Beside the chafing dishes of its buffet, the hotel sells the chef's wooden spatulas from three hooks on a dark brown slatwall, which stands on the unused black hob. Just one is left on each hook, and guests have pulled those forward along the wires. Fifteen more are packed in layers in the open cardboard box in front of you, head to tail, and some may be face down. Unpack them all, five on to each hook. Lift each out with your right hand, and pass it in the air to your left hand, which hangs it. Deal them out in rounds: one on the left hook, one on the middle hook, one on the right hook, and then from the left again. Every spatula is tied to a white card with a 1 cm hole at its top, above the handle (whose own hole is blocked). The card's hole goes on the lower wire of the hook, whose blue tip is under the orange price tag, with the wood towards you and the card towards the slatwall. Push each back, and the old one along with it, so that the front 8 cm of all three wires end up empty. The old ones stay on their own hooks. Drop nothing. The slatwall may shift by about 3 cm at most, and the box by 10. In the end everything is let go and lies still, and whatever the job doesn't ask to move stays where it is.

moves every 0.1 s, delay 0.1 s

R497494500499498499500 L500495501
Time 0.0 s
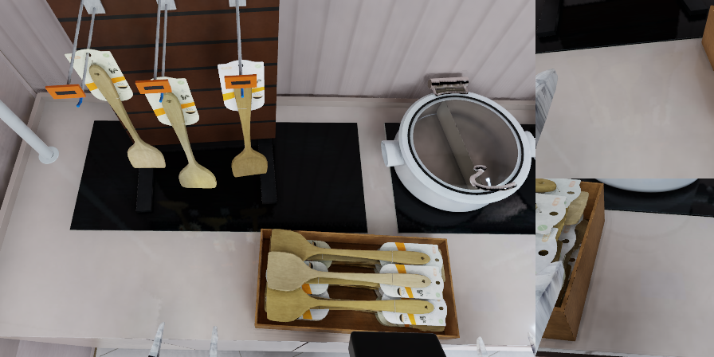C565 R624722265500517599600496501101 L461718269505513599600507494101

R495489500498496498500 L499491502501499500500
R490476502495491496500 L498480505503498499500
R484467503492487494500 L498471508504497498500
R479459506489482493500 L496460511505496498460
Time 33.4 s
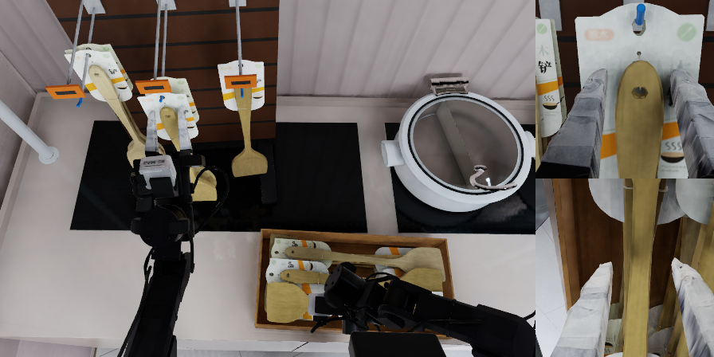C565 R541734282478596516503484599041 L460635345492459591600499509040

R501510501500500500491 L495506540504500501500
R501505501500500500491 L495508546507500501500
R501502500500500500464 L495512548507500501500
R500501500500500500468 L495514547507500502500
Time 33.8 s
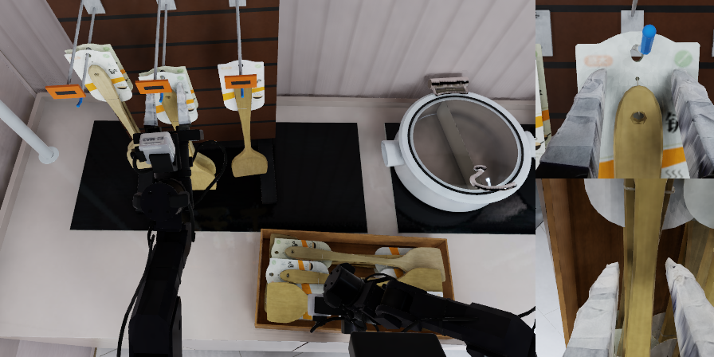C565 R541738282478596516503484599025 L459632356493448585600499508041

R500501500500500500483 L496515538504500501500
R500502500500500500486 L497516531500500500500
R501501500500500500486 L498512519
R501501500500500500486 L499508511
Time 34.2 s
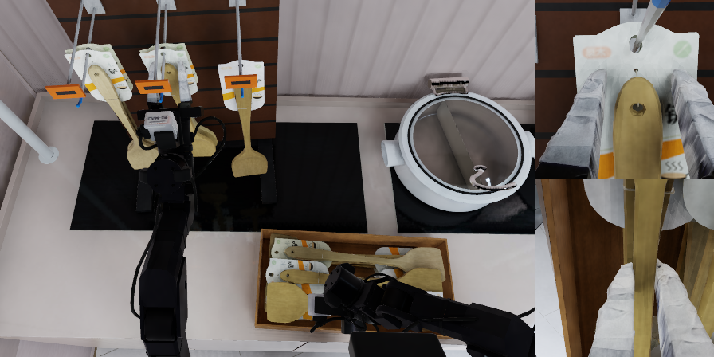C565 R541738282478596516504484599015 L458634367494442581600499508041

R500495501 L500506495497500500500
R500490501 L502505481495500500500
R500479502 L505502456492500499509
R499470504 L507493433492500499509
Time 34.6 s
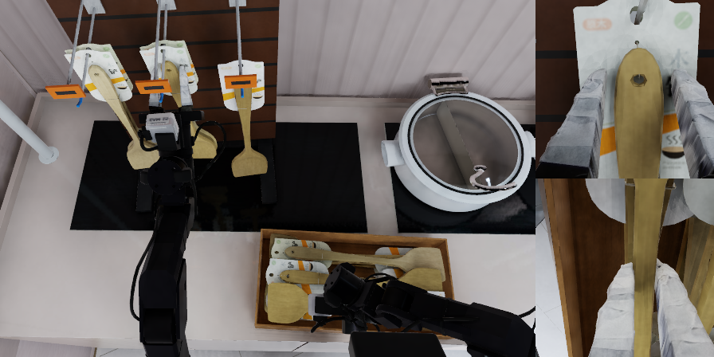C565 R542737282479597515503485599015 L458638366494448585600500508043

R497464507 L509484420492500499505
R496463508 L509479416493500499500
R497472508 L507480431496501499500
R497480507 L505483448498501499500
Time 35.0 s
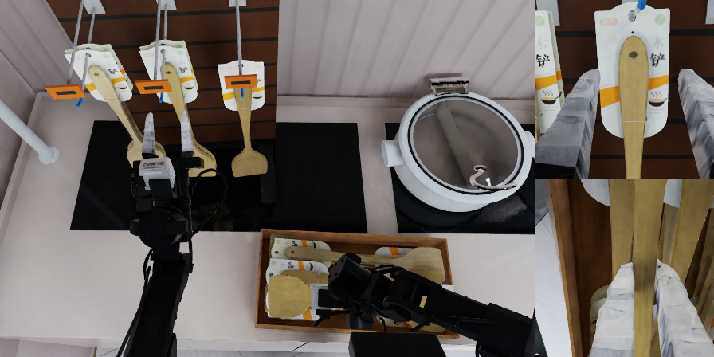C565 R542724284479596516503485599015 L460636341493460591600500508049

R499491503 L503491472
R499495501 L502498489
R499498500 L501502498
R499498501 L501504500
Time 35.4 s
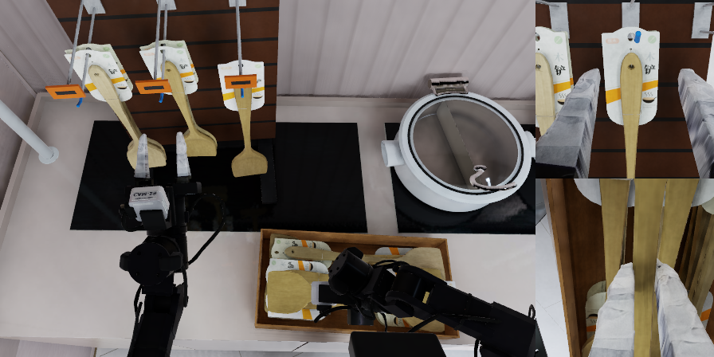C565 R541721285478596516504484599015 L460632331493460591600499507049

R499498500 L501504501
L501505501
L501503501
L500502500
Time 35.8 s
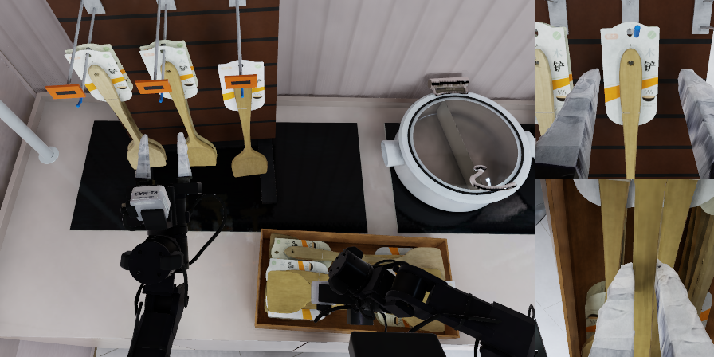C565 R541721285478596516504484599015 L460633331493461592600500507049

hold
hold
hold
hold
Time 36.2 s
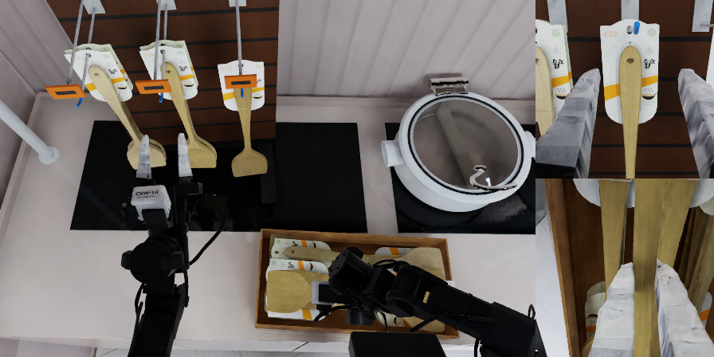C565 R541721285478596516504484599015 L460633331493462592600500507049

hold
hold
hold
hold
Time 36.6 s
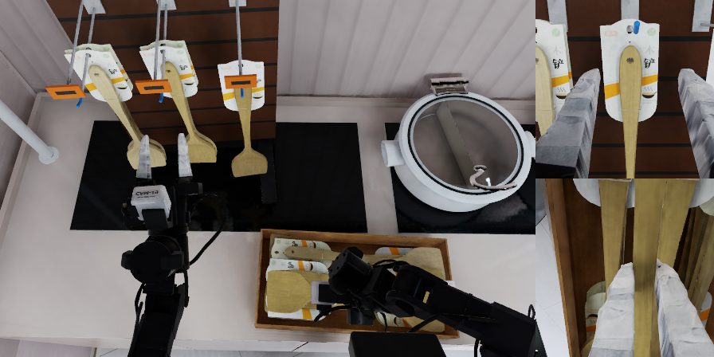C565 R541721285478596516504484599015 L460633331493462592600500507049

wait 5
R499494505501503503490 L501501500500500498500
R498487509502505506490 L501502499500500497500
R496472520505511512490 L502505497501500494500
R495458528508515518490 L503507495501500490500
R495444536511519524490 L505510493502500487500
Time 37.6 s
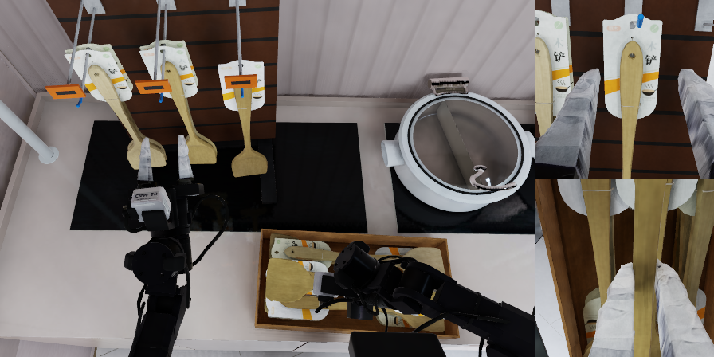C565 R540715290471593522515482597015 L460635331490462592599494508049

R497437538512522527490 L507510491502501485500
R499432540512523529490 L509512488502502483500
R501431539511523530490 L510511485503503481500
R501431540510525533490 L511512481504504478500
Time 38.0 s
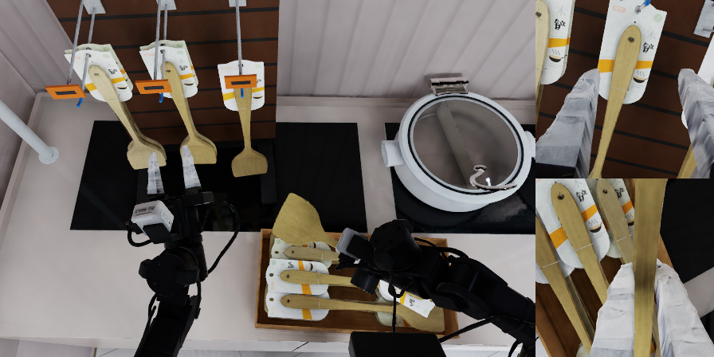C565 R539691305451573547551480584015 L462640327481464591595471508049

R500432540510525535490 L512513479505505476500
R494439541509525537490 L513514475505506472500
R489447541507526538490 L514515473505507469500
R479467537505525539490 L514515473506508467500
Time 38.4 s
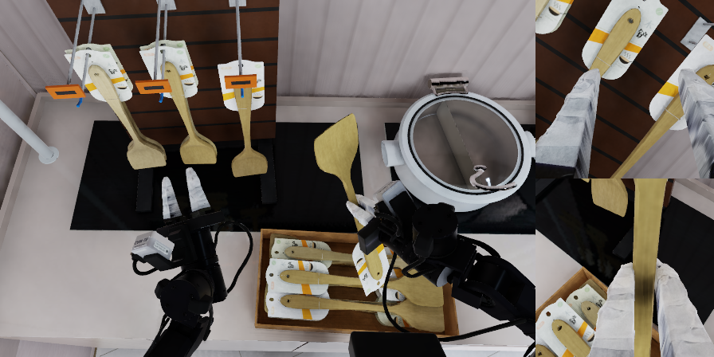C565 R538662323447532578584512552015 L465647318470469590574432501049

R468485535503523539490 L514515474506509466500
R460506524501521538490 L514515480504508468500
R459516518500520539490 L514515485503507470500
R466517505500518540490 L514514493502504475500
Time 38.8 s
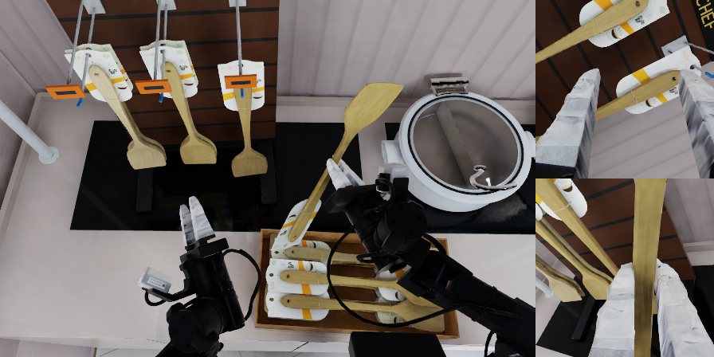C565 R526659335467503594576560524015 L469653309465479591534406491049

R476515499500518541490 L515515499501502478500
R489508492501517541490 L517515507500500483500
R500499488502517542490 L519516512499498488500
R509494487502515538490 L516514515499497491500
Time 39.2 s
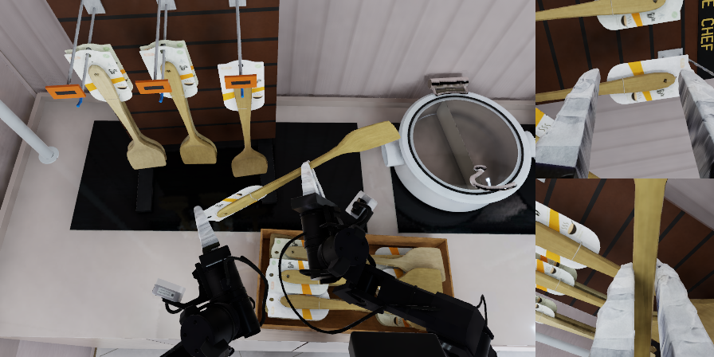C565 R520665335492493599542590510015 L472657309460487591510401490049

R512492487502512533490 L515514516499497494500
R511492491502508524490 L510511512498497497500
R509493494501505516490 L508509510499498498500
R505497497501502508490 L504504506
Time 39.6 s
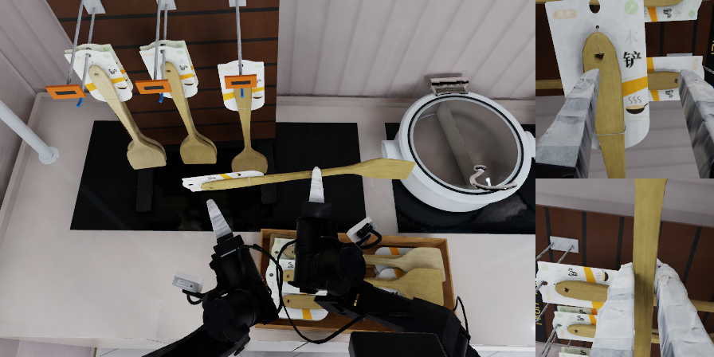C565 R524663331512491599505600508015 L477661313456491590501400491049

R501498498501500503490 L501503503
hold
hold
hold
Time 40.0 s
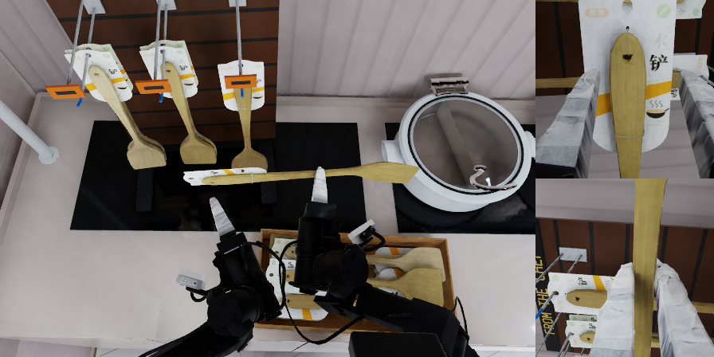C565 R526662331514491599500600509015 L477662314456491589501400491049

L498502505
L495503510501498499500
L493502515
L494502518
L495501516
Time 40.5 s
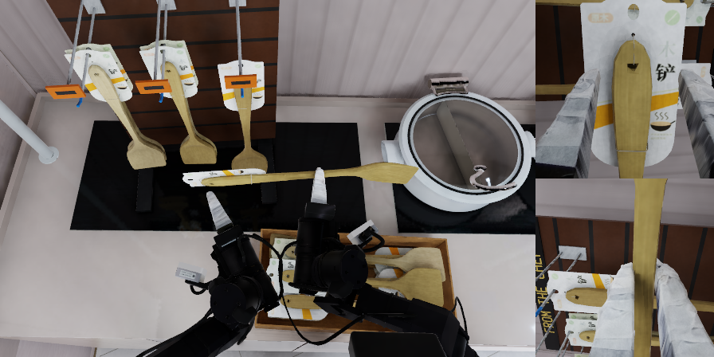C565 R525662330514491599500600509015 L475663318454491589499401490049

L496500514
L498499512500499500492
L499499511500499500492
L500499509
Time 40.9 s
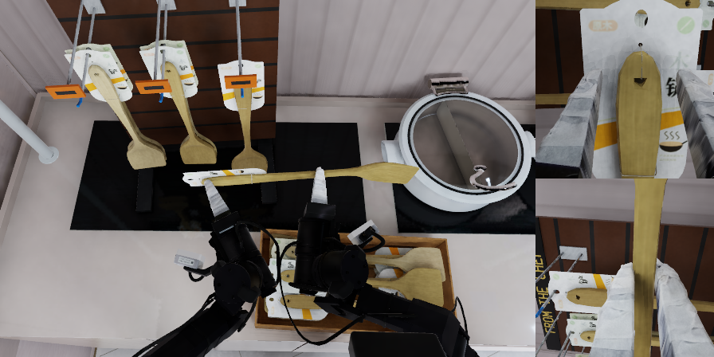C565 R525662330514491599500600509015 L474663324453491588499401490043

L500500506
L500500503500500501460
L500500502500500501460
L500500501500500500473
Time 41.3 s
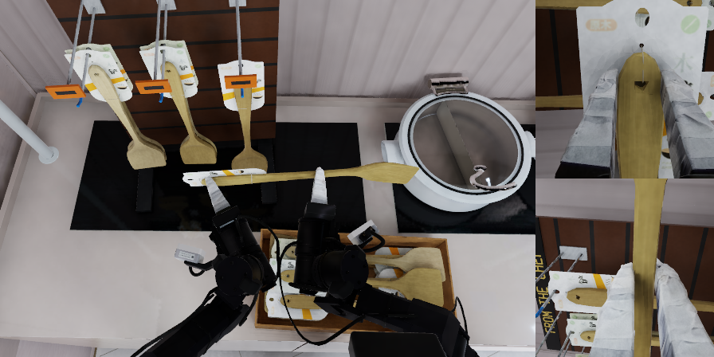C565 R525662330514491599500600509015 L474663325453491588500401490026

L500501501500500500476
L500500501500500500476
L500501501500500500476
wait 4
R500500500500500500536
R500500500500500500536
R500500500500500500527
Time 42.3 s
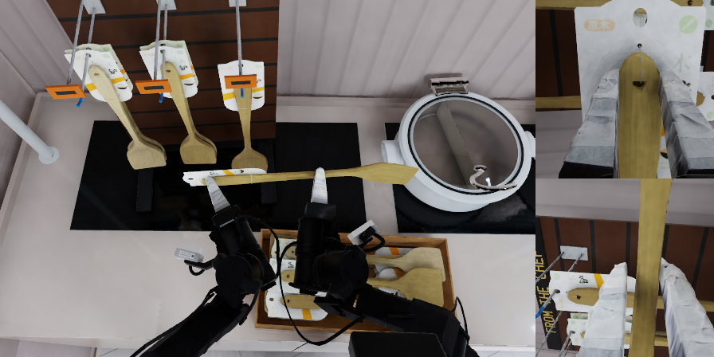C565 R525661330513491599500600510043 L474664325453491588501400491025

R500501500499500500507 L500498499
L500498499
L500498499
L500498499
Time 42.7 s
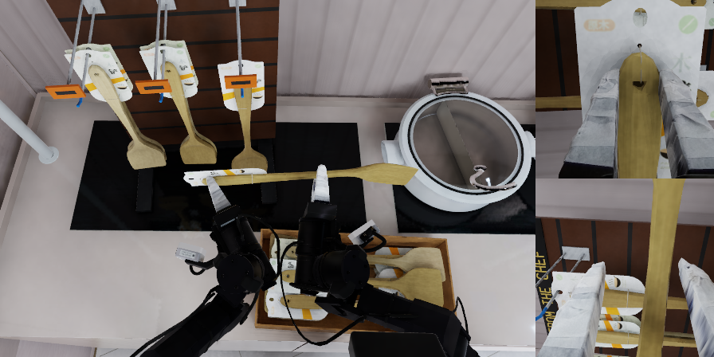C565 R525661330513491599499600509050 L474664326453491588501400490025

R501501496
R502501493
R505501487500499496500 L497496499500499500490
R508501483501498493500 L494493497500497500490
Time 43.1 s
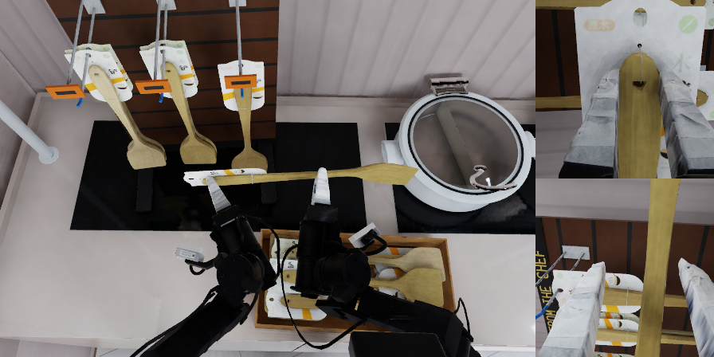C565 R526661328513491599502600509050 L474663326453491588501400491025

R506503490500493478500 L480477490501491500490
R503506498500488463500 L467464483502486500490
R507514503498483456500 L461453477504485499490
R509522506496481454500 L460450473504485499490
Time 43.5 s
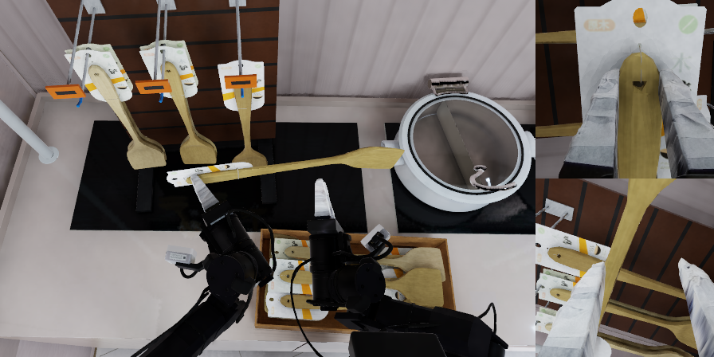C565 R526663325495489599535593512050 L467655322443490581505400492025

R513529502495480453540 L467447473504490503490
R515529496494477455540 L474445475504494506490
R518519489496475458536 L489440479505500515490
R522504486498473462517 L502435483506505522490
